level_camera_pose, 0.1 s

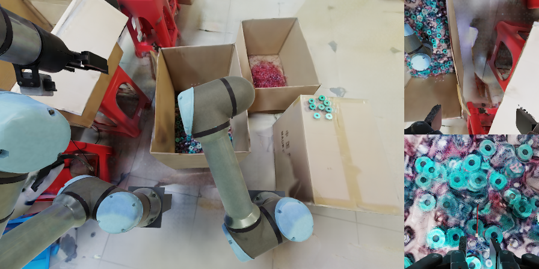R -47 1041 457, 15 99 3, 15 1 -99, 30. L -310 355 317, -1 89 45, -100 -3 5, 87. Camera 1151, -1 94 33, 100 1 0
R488760364515599503515501401030 L422589329499589545400497505087

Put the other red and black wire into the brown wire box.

R489762364515599503515501401030
